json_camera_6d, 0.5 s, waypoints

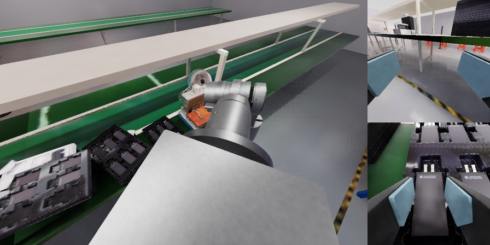R -118 170 844, -50 5 87, 74 -50 46, 41. L -457 753 412, -92 -29 26, 39 -71 59, 82. Base. Head -67 50. Camera 784, 1 -65 -76
{"right": {"position": [-0.118, 0.170, 0.844], "rotation": [-0.458, -0.864, -0.211, 0.736, -0.501, 0.455], "gripper": 0.041}, "left": {"position": [-0.457, 0.753, 0.412], "rotation": [-0.013, -0.646, -0.763, 0.392, -0.705, 0.591], "gripper": 0.082}, "base": [0.000, 0.000, 0.000], "head": [-1.166, 0.877]}

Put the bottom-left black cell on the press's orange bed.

{"right": {"position": [-0.115, 0.168, 0.841], "rotation": [-0.467, -0.862, -0.198, 0.736, -0.503, 0.454], "gripper": 0.035}, "left": {"position": [-0.457, 0.752, 0.412], "rotation": [-0.013, -0.647, -0.763, 0.393, -0.705, 0.591], "gripper": 0.082}, "base": [0.000, 0.000, 0.000], "head": [-1.164, 0.877]}
